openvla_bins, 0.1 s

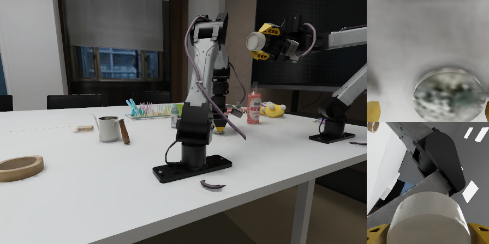R 253 -270 663, -90 11 -43, 19 -79 -58, 59. L 151 19 852, 1 97 24, -4 24 -97, 84. Camera 219, 0 -98 -21

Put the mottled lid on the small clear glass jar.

128 128 128 128 128 128 131 128 128 128 129 128 128 229
